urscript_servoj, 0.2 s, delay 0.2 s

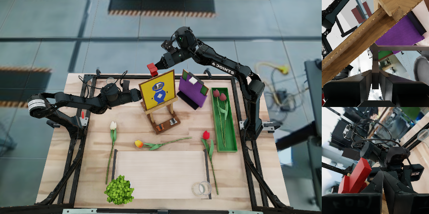R joints -36 116 107 -17 -56 37, 211 49 325, -35 91 -24, 57 0 -82, 0. L joints 27 85 28 50 6 -60, 159 79 200, 33 -94 -7, 43 22 -88, 10. Camera -311 7 1040, 42 1 -91, 1 -100 0
servoj([-0.6365, 2.0213, 1.8708, -0.2978, -0.9764, 0.6399]) # right
rq_move(255) # right
servoj([0.4640, 1.4772, 0.4949, 0.8676, 0.1016, -1.0425]) # left
rq_move(223) # left

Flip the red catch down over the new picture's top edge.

servoj([-0.6377, 2.0183, 1.8869, -0.3103, -0.9805, 0.6436]) # right
rq_move(255) # left
